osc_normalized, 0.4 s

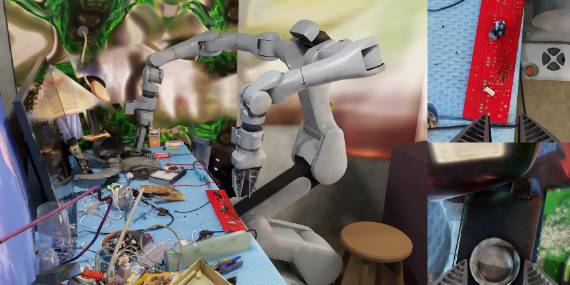R 590 -426 47, 25 0 -97, 0 -100 0, 51. L 395 339 131, 1 -17 -98, -100 -4 0, 27. Camera 965 1626 817, -32 -88 -34, -94 34 0

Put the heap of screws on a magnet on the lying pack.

[-0.015, 0.158, 0.264, 0.000, -0.018, 0.031, 0.11, 0.000, 0.000, 0.000, 0.000, 0.000, 0.000, 0.54]
